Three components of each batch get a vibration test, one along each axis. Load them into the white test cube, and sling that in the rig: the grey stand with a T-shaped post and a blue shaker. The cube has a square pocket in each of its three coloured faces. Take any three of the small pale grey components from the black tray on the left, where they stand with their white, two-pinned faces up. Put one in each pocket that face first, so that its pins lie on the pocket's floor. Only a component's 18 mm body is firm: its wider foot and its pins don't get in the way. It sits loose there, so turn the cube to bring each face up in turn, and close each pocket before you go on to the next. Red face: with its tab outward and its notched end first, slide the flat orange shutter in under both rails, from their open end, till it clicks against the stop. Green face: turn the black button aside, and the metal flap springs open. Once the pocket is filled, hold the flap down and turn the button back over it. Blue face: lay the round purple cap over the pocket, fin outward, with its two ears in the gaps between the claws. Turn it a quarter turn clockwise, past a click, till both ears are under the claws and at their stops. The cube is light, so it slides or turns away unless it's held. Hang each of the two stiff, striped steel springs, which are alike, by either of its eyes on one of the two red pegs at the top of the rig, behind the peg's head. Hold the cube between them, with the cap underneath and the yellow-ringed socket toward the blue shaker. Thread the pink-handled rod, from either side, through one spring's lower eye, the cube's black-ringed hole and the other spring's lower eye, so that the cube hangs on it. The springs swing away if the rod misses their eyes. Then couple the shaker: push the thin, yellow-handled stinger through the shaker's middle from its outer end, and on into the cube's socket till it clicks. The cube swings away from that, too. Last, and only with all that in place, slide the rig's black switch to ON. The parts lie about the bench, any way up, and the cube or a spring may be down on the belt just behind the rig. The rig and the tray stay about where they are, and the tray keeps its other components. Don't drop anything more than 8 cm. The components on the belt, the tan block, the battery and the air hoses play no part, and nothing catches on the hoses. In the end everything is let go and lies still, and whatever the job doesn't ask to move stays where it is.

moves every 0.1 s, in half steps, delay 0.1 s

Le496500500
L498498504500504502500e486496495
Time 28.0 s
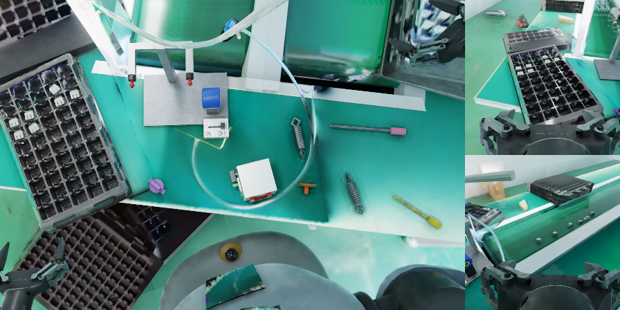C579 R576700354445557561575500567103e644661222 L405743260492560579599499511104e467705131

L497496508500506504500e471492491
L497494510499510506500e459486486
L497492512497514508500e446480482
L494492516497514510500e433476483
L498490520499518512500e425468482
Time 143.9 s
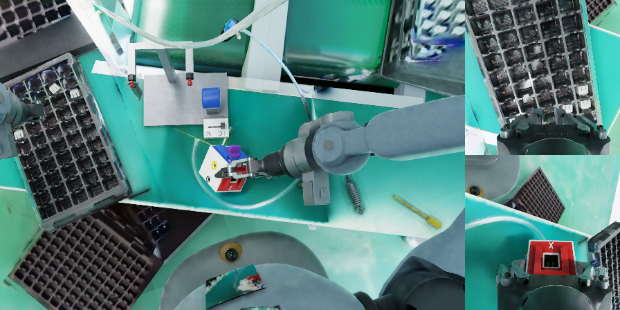C579 R499761291435576494425434492076e615645300 L393761324497598519402501480019e395620249

R497492514492508499490 L459516512502492500500
R499492510486510499490 L475512507502494498500
R501492510476518498490 L477514508502494498500
R501492514474522497490 L483510504e509504513
R503494514472522495490 L498504502e513494513
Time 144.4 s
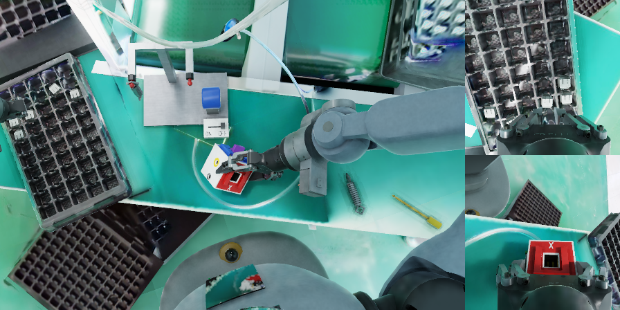C579 R499761291436576488424437515076e616645300 L383765326496598520404501474019e394624251

R503496512472520495490 L504500500
R503496512475520493490
R503498510473520493490 L504502500
R501496508473518493490 L504502500
R503500510473518491490 L504502500
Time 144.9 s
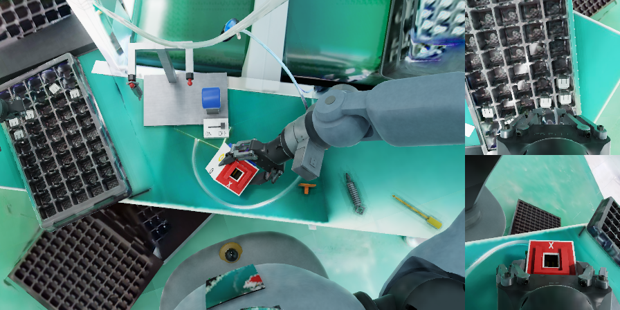C579 R500760291437575479426451546076e615646300 L383765326496598521404501473019e396624252

R501500510473520491490 L504502500e513494511
R503502510475520489490 L504502500e515492514
R503502508475518489490
R501502508473518489490
R503504508473520487490
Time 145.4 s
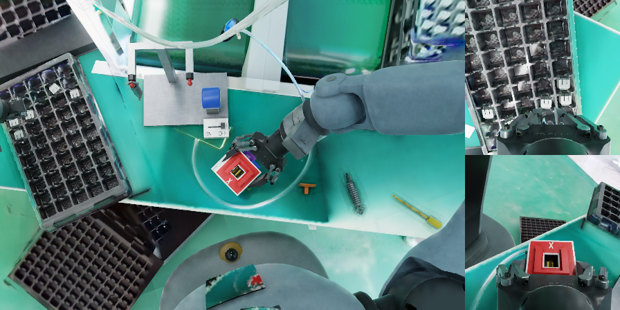C579 R501761292440573468434477572076e612646303 L383765326496598520404501473019e397623254

R503508510475518487490
R503510508475516487490
R503514510483512490490
R501514508492506495490 Le511494509
R500512504496504498490 Le513492511
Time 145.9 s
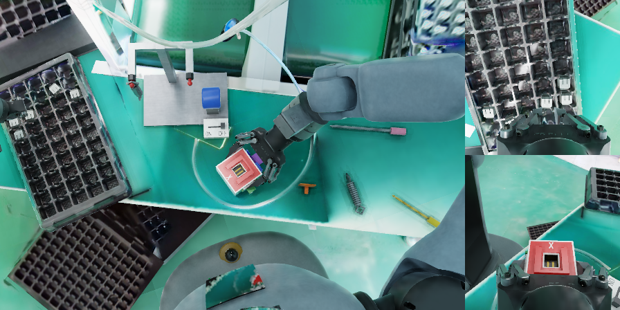C579 R502764293442572462443497582076e608648305 L383765327496598521404502473019e398623254

R498510504496502498490
R497506506e489498507
R497504506
R500506504
R500508504
